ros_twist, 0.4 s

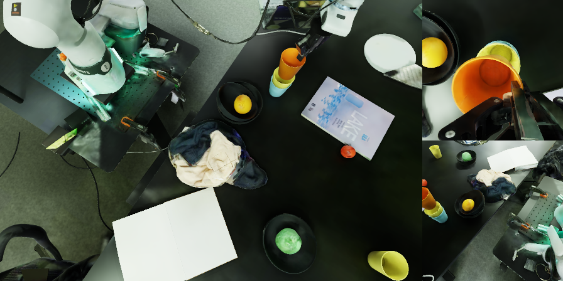R 559 377 201, -7 -13 -99, 46 88 -15, 5. Camera 577 -191 835, -16 25 -95, 84 54 0

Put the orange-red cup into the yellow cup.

twist: {linear: {x: 0.000, y: 0.000, z: 0.001}, angular: {x: 0.00, y: 0.00, z: 0.00}}
gripper: {position: 0.000}
